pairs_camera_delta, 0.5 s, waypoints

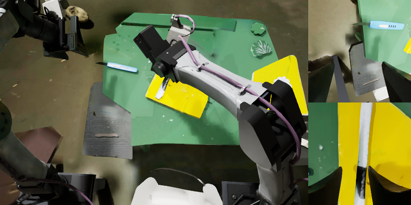R 45 -121 737, 16 -32 94, 94 33 -5, 43. L -252 -156 691, 38 3 92, 92 -4 -38, 78. Camera 723, -2 -31 -95

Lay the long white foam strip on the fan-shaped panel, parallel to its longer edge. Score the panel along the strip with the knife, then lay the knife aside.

R: position x=-42 y=-11 z=-17 rotation rx=+6.2 ry=-8.2 rz=-19.6 grip=+1 | L: position x=-3 y=+15 z=-8 rotation rx=+3.1 ry=+11.2 rz=-0.3 grip=-1
